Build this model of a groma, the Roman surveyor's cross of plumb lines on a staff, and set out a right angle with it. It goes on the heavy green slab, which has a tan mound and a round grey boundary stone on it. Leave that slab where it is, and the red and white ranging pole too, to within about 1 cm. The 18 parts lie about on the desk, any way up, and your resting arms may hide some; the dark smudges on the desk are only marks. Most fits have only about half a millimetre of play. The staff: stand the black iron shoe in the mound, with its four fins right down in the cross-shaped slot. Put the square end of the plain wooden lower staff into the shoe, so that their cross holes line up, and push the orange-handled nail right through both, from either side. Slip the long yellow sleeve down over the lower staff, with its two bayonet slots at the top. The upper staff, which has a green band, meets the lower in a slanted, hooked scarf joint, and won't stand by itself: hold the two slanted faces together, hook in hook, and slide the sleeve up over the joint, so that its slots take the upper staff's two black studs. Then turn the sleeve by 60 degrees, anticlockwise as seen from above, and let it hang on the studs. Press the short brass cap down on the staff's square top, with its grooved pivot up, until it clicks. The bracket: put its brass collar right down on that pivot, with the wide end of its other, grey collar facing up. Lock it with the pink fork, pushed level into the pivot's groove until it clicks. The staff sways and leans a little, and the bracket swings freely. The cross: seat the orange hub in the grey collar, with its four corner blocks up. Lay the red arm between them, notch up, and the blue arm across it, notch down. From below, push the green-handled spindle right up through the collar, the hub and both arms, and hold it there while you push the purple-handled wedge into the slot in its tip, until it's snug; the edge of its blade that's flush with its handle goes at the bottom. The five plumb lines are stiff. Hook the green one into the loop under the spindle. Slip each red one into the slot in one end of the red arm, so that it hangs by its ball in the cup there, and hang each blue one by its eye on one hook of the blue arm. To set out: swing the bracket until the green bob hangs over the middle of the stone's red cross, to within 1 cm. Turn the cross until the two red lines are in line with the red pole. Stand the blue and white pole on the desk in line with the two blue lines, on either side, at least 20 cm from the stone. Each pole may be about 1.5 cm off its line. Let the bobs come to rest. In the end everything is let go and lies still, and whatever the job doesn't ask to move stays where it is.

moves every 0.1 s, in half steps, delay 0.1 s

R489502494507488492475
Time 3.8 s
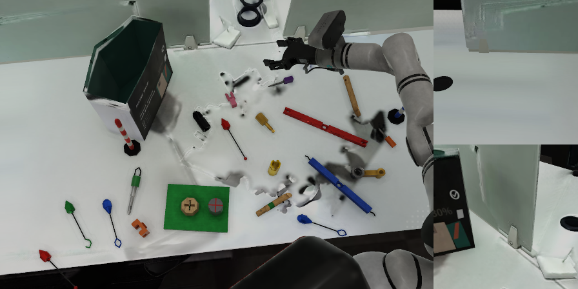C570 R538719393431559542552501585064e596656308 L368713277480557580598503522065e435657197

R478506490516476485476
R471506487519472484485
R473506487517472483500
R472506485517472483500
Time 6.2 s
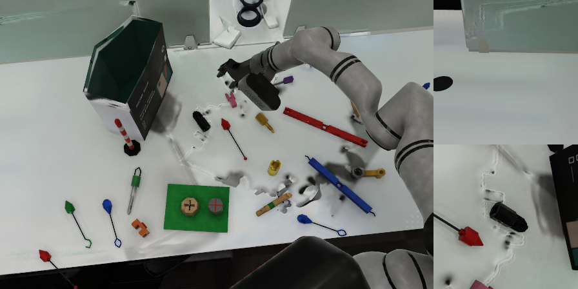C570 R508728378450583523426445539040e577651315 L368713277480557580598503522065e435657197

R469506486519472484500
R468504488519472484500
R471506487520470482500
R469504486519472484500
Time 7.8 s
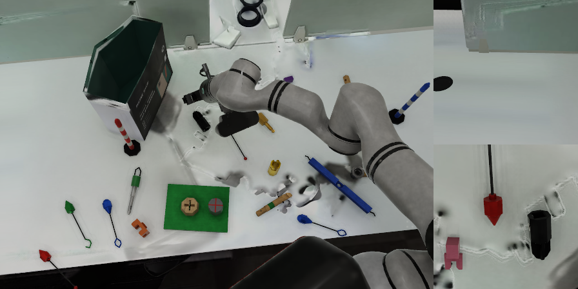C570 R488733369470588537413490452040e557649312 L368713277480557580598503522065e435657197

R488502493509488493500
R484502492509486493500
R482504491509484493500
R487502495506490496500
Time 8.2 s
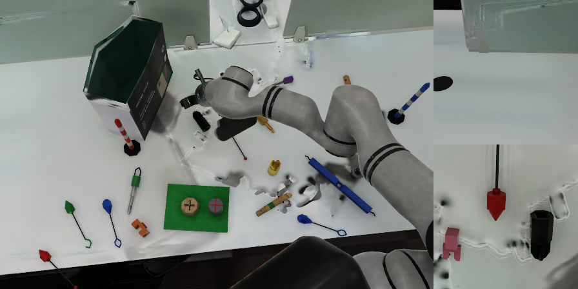C570 R486733368471587540416497445040e555649311 L368713277480557580598503522065e435657197

R495500496
hold
hold
hold
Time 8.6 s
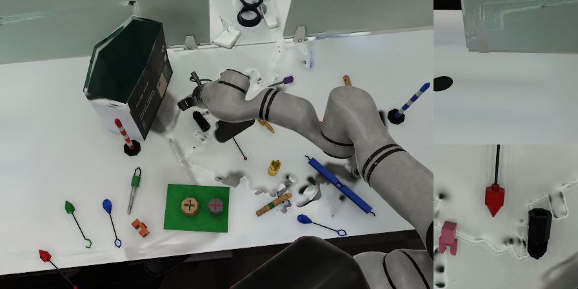C570 R484733368470586541419500442040e555649311 L368713277480557580598503522065e435657197

hold
R516518480
R532534461
R540538462
R537536469499502497500
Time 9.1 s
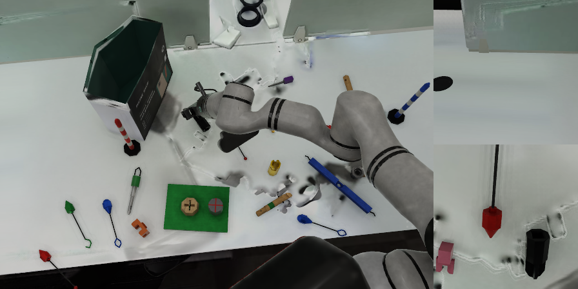C570 R488737362470586541419499441040e560653310 L368713277480557580598503522065e435657197

R533534470
R529532468
R520522476
R508524490
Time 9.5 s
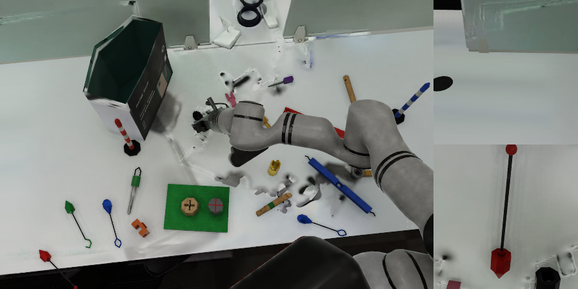C570 R494743357471587541418500442040e566657309 L368713277480557580598503522065e435657197

R501526498
R498524499
R494518500
R496514500
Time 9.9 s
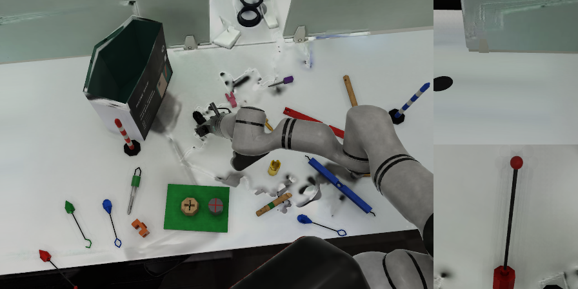C570 R495748356472587541418500443040e566659307 L368713277480557580598503522065e435657197

R494512498
R494512500500500500493
R493512502500500500493
R491508501500500500495
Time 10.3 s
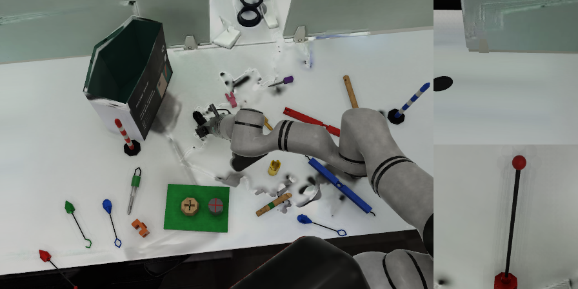C570 R495751357472587541418501443036e564660306 L368713277480557580598503522065e435657197

R494504500499500502466
R494500498499498502466
R498500499500500500476
R498500499500500500476
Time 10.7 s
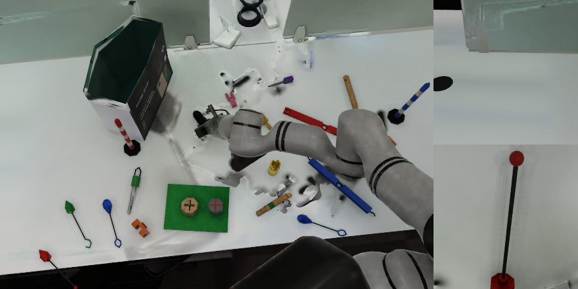C570 R494752357472587541418501442025e563660306 L368713277480557580598503522065e435657197

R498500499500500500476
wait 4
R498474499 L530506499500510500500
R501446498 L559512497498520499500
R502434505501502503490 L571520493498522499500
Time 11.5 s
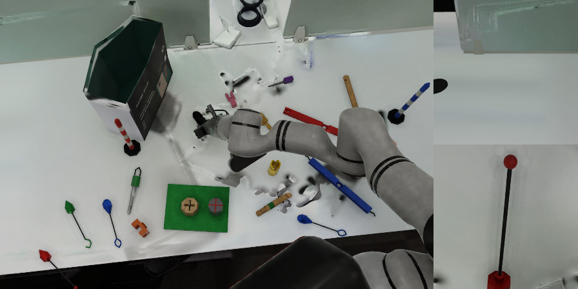C570 R493748356472587540418500442025e564659307 L372713277484557581598503517065e435658196

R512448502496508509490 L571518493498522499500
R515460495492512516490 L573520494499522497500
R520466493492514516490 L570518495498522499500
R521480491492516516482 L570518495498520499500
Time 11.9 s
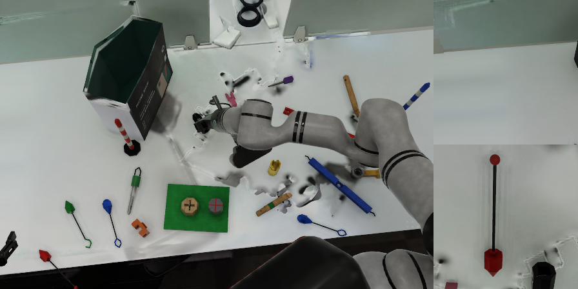C570 R494738354467586539416491447010e572658310 L387717276497558581600503501065e438661193

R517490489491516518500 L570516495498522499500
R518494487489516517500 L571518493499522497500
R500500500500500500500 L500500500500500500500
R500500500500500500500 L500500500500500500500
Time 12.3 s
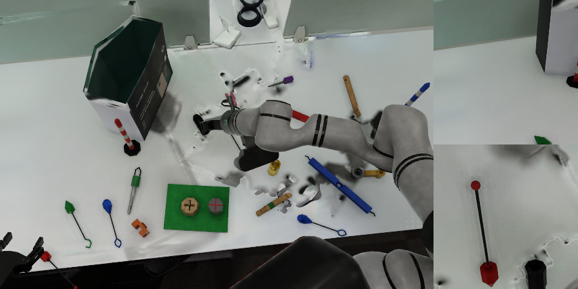C570 R497736352462585537412480456000e580660308 L399720275508559580599503488065e441664191

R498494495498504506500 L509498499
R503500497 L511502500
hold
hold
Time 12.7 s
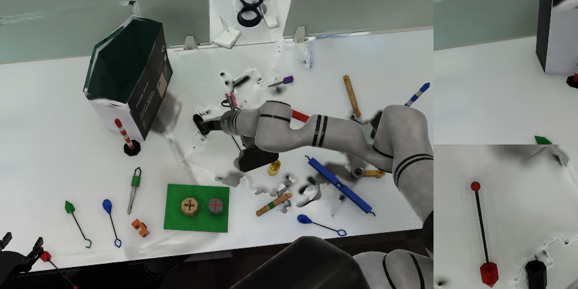C570 R497736352461584537412479457000e579660308 L399719275509559580599503487065e441664191

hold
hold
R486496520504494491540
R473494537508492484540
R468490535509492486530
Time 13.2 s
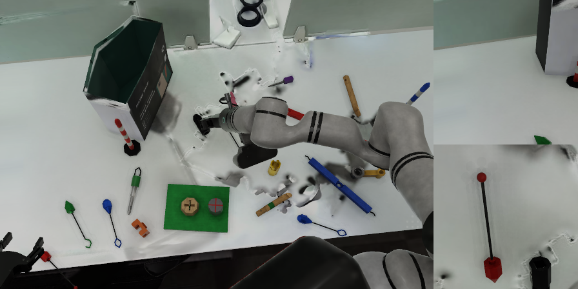C570 R496735355464585538412483455020e576658309 L399719275509559580599503487065e441664191

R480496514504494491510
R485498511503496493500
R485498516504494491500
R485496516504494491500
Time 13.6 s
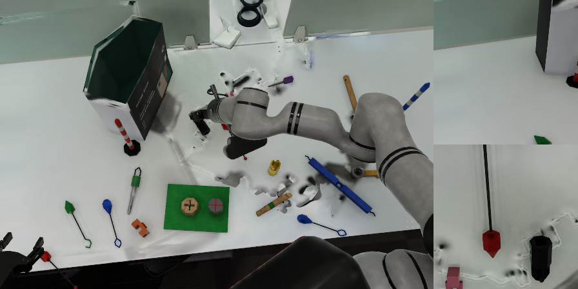C570 R492734360469586540413492451039e567655311 L399719275509559580599503487065e441664191

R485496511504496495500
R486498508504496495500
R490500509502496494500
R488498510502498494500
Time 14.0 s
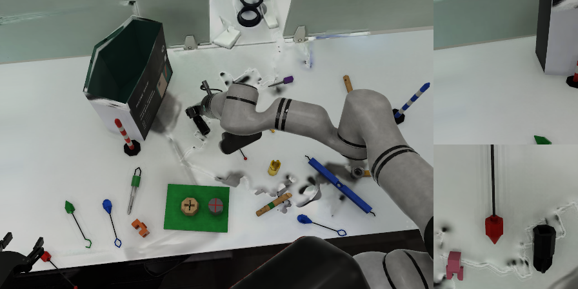C570 R490734363472586542414497449039e562652311 L399719275509559580599503487065e441664191

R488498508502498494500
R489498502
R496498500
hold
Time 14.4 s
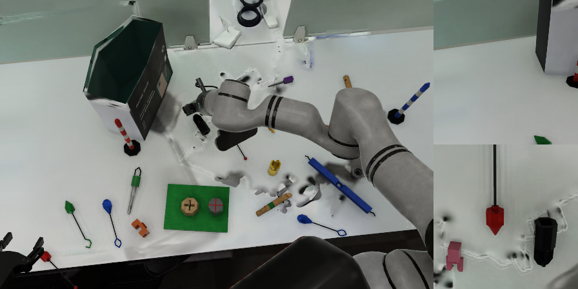C570 R488734364474587542415500448039e558651311 L399719275509559580599503487065e441664191

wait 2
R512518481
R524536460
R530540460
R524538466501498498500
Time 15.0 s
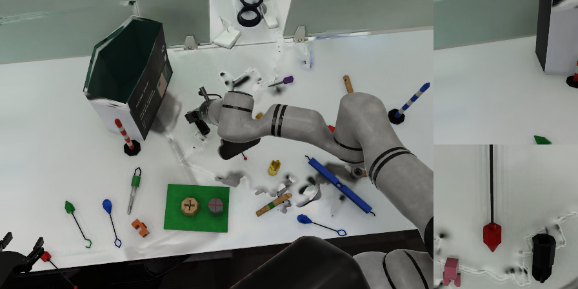C570 R490737359474587542415500448039e561654310 L399719275509559580599503487065e441664191

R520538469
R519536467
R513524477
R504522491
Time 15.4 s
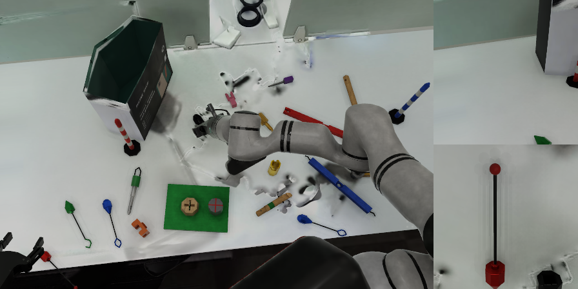C570 R494744354474587543415500447039e565659308 L399719275509559580599503487065e441664191

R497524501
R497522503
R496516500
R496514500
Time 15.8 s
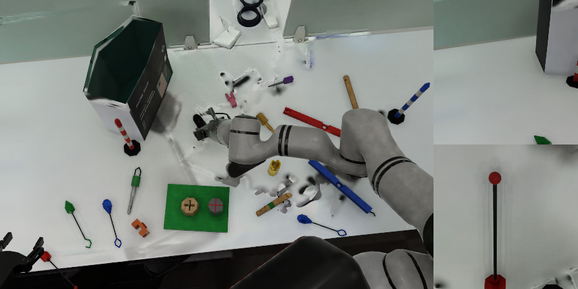C570 R494748354474587543415500448039e564660306 L399719275509559580599503487065e441664191

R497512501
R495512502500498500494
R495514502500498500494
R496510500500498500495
